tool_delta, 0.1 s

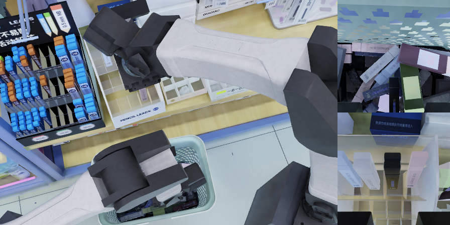R -58 700 340, -16 88 44, 94 0 35, 11. L -11 1071 163, -8 95 29, 97 2 22, 21. Camera 775, 0 93 37, 100 0 0

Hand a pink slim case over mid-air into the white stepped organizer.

R500500500500500500516 L500500500500500500483
